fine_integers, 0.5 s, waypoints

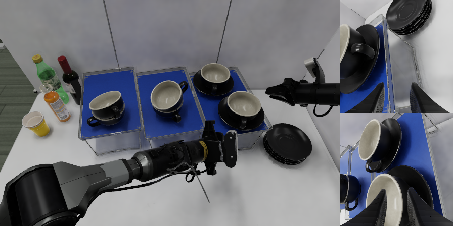R 464 -308 239, 55 62 -56, 5 -69 -72, 22. L 317 -146 177, 48 -66 -58, -79 -3 -62, 28. Camera 1 8 732, 61 0 -79, 0 -100 0
46389,-30835,23876,-22358,2376,-7016,2209,31747,-14614,17678,17120,-21649,14206,2808

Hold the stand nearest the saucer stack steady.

57049,-24185,24977,-23734,-4028,-10055,2212,30651,-12439,10071,20137,-12747,14639,2912
